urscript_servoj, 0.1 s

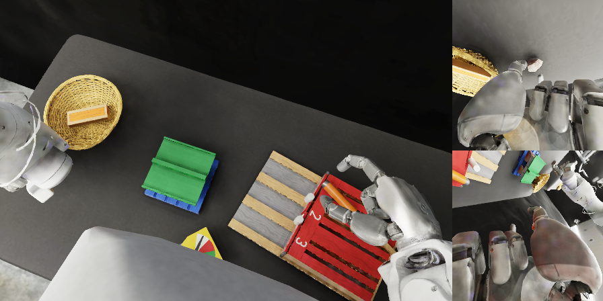R joints 132 -57 -68 120 -50 -41 -2, 417 -127 240, 17 72 -67, -98 22 -1, 50, tips -49 -67 197, -47 -128 196, -21 -78 98, -2 -81 93, 17 -87 81. L joints 111 -30 -93 91 36 -44 -25, 307 492 32, 0 0 -100, -33 94 1, 43, tips -48 74 197, -46 125 196, -19 78 100, 0 81 94, 19 84 83. Camera 197 -11 842, 34 12 -93, 34 -94 0
servoj([2.3042, -0.9939, -1.1804, 2.1027, -0.8713, -0.7078, -0.0348]) # right
rq_move(120) # right
set_thumb([-0.049, -0.067, 0.197]) # right
set_index([-0.047, -0.128, 0.196]) # right
set_middle([-0.021, -0.078, 0.098]) # right
set_ring([-0.002, -0.081, 0.093]) # right
set_little([0.017, -0.087, 0.081]) # right
servoj([1.9453, -0.5254, -1.6154, 1.5807, 0.6275, -0.7669, -0.4392]) # left
rq_move(140) # left
set_thumb([-0.048, 0.074, 0.197]) # left
set_index([-0.046, 0.125, 0.196]) # left
set_middle([-0.019, 0.078, 0.100]) # left
set_ring([0.000, 0.081, 0.094]) # left
set_little([0.019, 0.084, 0.083]) # left

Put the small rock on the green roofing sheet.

rq_move(112) # right
set_index([-0.046, -0.127, 0.196]) # right
servoj([1.9054, -0.4687, -1.6448, 1.5523, 0.7220, -0.7399, -0.3846]) # left
rq_move(133) # left
